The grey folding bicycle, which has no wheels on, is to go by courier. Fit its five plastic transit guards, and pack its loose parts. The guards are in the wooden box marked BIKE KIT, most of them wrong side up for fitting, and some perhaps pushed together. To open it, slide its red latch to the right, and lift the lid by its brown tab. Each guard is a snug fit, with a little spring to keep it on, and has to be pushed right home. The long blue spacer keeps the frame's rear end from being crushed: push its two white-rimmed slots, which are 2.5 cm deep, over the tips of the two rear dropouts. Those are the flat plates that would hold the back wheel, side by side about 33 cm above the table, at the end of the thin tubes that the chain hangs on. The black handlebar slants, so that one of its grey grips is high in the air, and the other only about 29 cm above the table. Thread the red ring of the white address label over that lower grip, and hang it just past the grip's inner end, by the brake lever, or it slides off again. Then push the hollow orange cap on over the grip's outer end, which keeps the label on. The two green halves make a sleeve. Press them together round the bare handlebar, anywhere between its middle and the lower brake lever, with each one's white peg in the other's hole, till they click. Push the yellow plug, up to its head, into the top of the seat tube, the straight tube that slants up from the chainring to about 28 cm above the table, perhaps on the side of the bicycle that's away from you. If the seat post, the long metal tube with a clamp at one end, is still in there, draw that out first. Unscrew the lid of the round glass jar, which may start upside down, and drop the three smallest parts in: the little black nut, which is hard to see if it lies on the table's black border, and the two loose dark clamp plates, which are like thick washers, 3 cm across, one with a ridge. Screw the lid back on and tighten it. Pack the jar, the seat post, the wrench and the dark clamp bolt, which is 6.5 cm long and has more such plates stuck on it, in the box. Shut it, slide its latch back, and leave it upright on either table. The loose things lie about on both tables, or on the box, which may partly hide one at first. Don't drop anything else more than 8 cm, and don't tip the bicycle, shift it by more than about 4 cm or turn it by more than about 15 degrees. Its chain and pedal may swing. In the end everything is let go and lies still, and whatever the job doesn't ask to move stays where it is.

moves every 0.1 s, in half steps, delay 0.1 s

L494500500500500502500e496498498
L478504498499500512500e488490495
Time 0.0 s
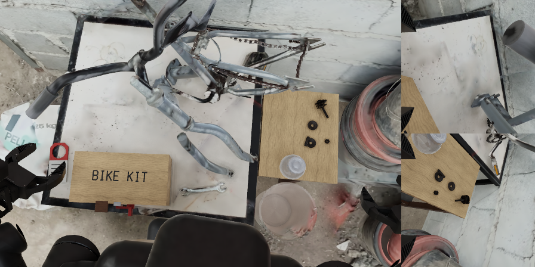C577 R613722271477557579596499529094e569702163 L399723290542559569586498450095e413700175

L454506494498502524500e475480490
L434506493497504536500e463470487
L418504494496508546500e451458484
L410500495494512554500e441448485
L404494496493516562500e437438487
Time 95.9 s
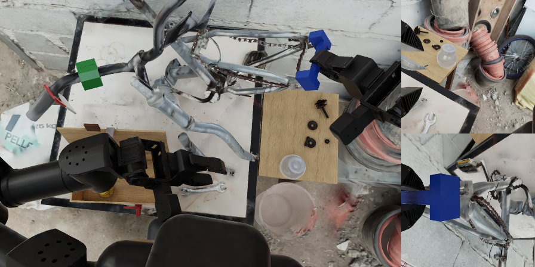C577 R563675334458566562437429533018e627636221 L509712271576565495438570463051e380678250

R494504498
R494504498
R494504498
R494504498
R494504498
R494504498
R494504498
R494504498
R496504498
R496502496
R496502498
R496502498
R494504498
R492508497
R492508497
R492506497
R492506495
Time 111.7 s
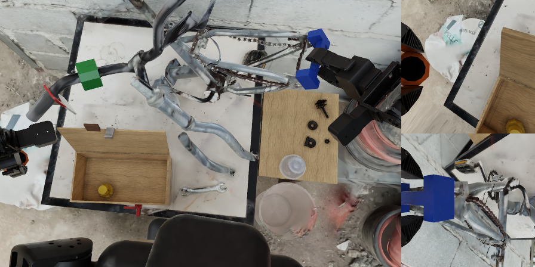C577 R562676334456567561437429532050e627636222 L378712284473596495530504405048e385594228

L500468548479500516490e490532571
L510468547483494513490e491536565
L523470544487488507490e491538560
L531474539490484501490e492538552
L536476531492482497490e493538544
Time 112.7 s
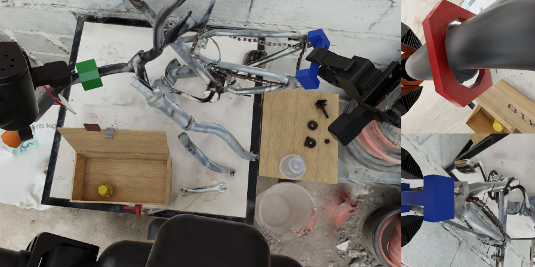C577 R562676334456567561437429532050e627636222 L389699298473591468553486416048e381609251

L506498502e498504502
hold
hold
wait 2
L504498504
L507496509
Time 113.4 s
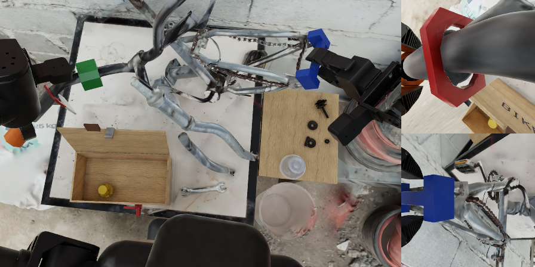C577 R562676334456567561437429532050e627636222 L389698299474591468554486417048e381610252

L509494511
L507494509
L508496507
L508496505500500498490
L508496505
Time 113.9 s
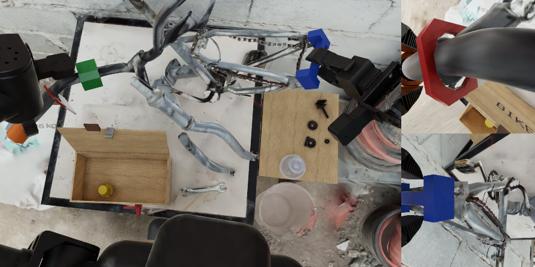C577 R562676334456567561437429532050e627636222 L391697300474591468554486417048e383610254

L506496506e515484507
L506496506e517482507
L501494508
L504496506
L508496507
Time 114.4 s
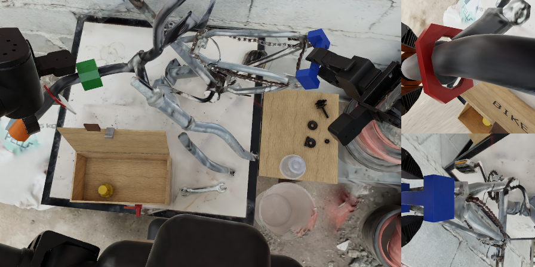C577 R562676334456567561437429532050e627636222 L393696302475592468554486417048e385608255

L506496504
L506496504
L506498504
L506498506e517484509
L506498504e517482507
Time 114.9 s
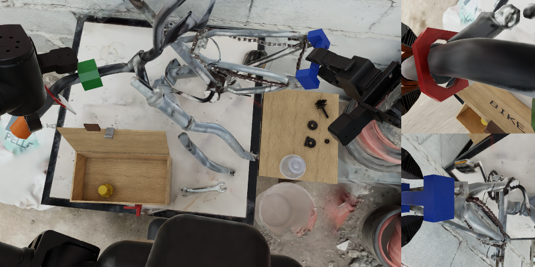C577 R562676334456567561437429532050e627636222 L394696303475592468554486417048e386607256

L502496504
hold
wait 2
L506496506
L511494511
L511496509
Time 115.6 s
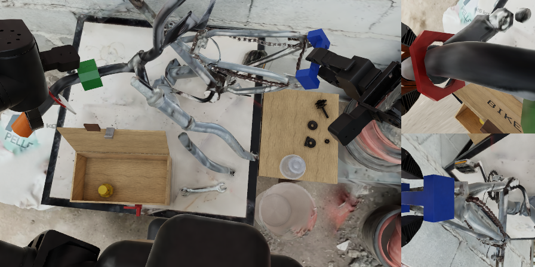C577 R562676334456567561437429532050e627636222 L396695305475592469554486417048e389605258

L509496507
L511496509
L511494509e519486510
L509496507e517486507
L506496506
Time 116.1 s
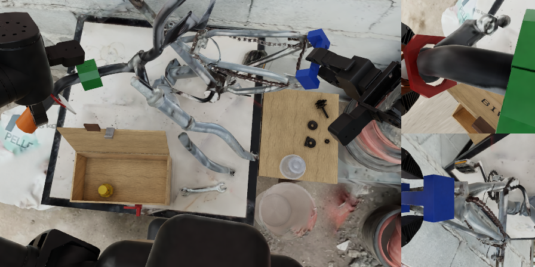C577 R562676334456567561437429532050e627636222 L398694306475591468554486417048e391603260

L506498506
L508496507
L508496507
L508496507
L506498504e516488505
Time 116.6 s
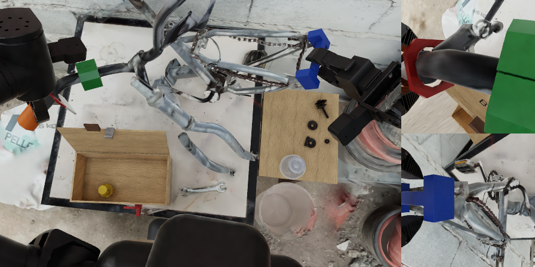C577 R562676334456567561437429532050e627636222 L399693308475591468554486417048e393602261

L506498504e516488505
L506496504
L506498504
L508498505
L506498504
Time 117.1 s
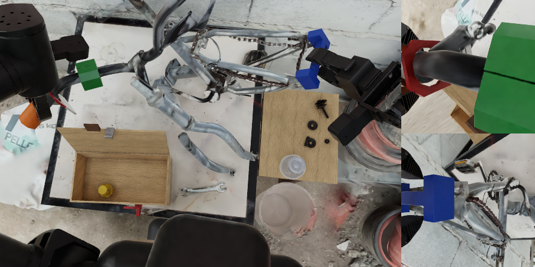C577 R562676334456567561437429532050e627636222 L400693309475591468554486417048e396601262

L506498504
L508496507
L508496507e518488505
L506498504e518488503
hold
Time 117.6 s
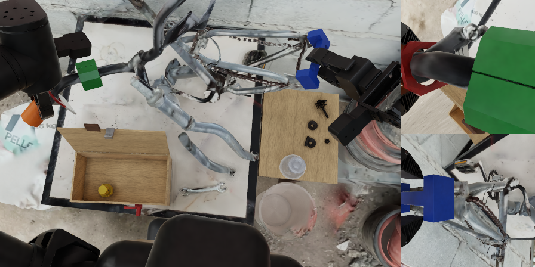C577 R562676334456567561437429532050e627636222 L402692310475591468554486417048e398600263

hold
hold
hold
L502498502500500500534
L500498500500500500534
L500500500500500500530
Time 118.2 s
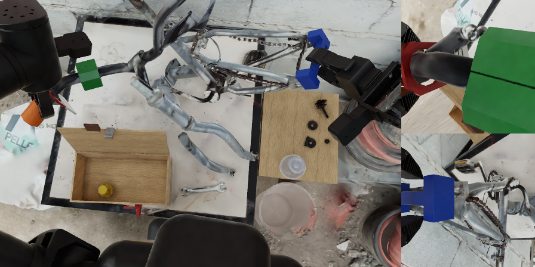C577 R562676334456567561437429532050e627636222 L402692310475591468554486417066e398599263

L500500500500498500514
hold
hold
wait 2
L501488508506500498500e501490492
L505454533520498496500e506466468
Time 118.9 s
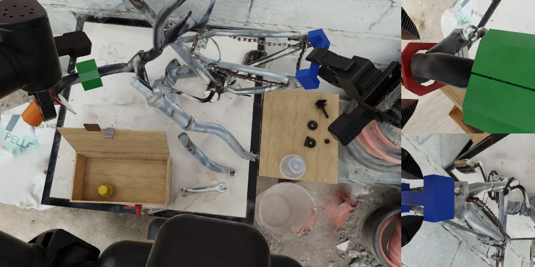C577 R562676334456567561437429532050e627636222 L402692310476592469554486417080e399596260

L507408561541496491500e515438439
L510368577557494488500e517426411
L510348577563490487500e516430399
L507356563557490486500e516446405
L501398536539494491500e509468435
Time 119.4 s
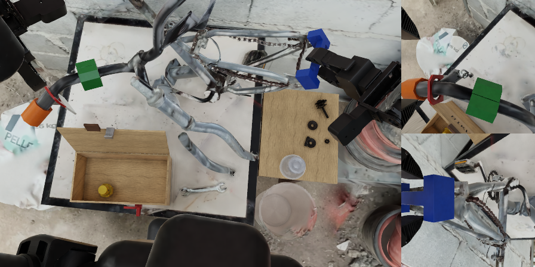C577 R562676334456567561437429532050e627636222 L406662327488598512559517421080e402585246

L495454512516496497500e504488470
L496490502
hold
hold
hold
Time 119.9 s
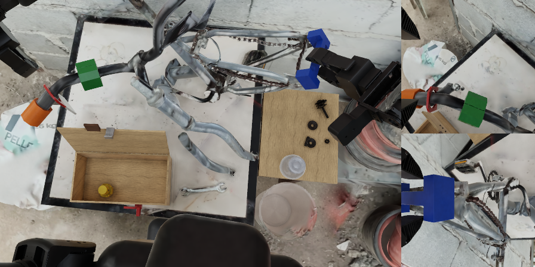C577 R562676334456567561437429532050e627636222 L406656329489598519561522424080e402582239

L496502500e496502498
L492504505504498496500e487506493
L487506511511496489500e471514486
L481508515515492483500e456522476
L476510518520490477500e446530474
L478514522524488474500e436540469
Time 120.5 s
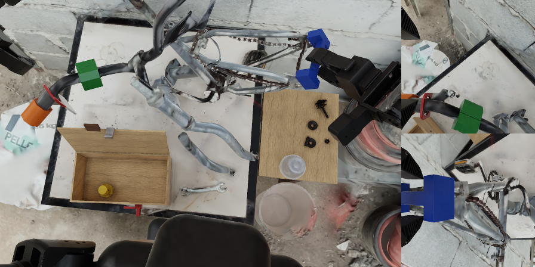C577 R562676334456567561437429532050e627636222 L402658333498596529567523429080e395587236

L478516528526484470500e430552468
L483518533527482466500e428564470
L487520537529480464500e428576472
L495522542529478460500e430588476
L507526543527478458500e435598483
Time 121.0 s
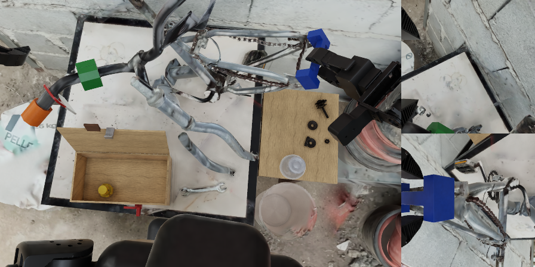C577 R562676334456567561437429532050e627636222 L398663342518582554584516449080e378604230

L518528546524476456500e444606494
L532528547520476455500e454612504
L546528550516476455500e465616515
L562528549512478455500e478616526
L577526544505480456500e489614535
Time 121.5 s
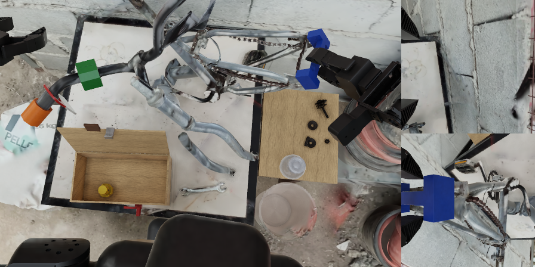C577 R562676334456567561437429532050e627636222 L406671356531561573595486472080e367632232

L591524539501482458500e503608544
L605516536497488462500e514594551
L612516527493492467500e524588558
L619508521490496469500e531578561
L619504511490498473500e535566559
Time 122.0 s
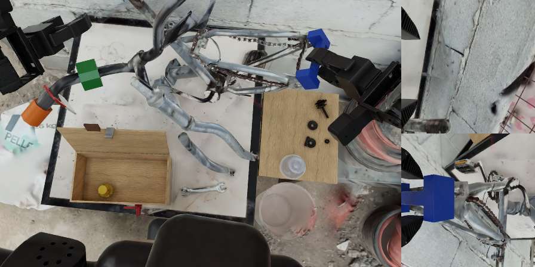C577 R562676334456567561437429532050e627636222 L431678364540554574588455486080e370656245

L616500505488502479500e538554557
L611496497487504483500e538542553
L595492495491504487500e537532545
L579492492493506491500e531524537
L561492493494506494500e524516528
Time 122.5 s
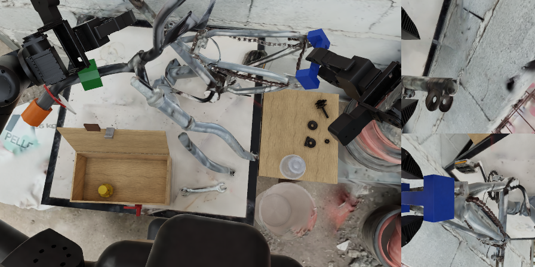C577 R562676334456567561437429532050e627636222 L456679363548556567581442490080e378667256

L536492497e515508517
L514494499e506502506
L506496498
L504496498
L504496498
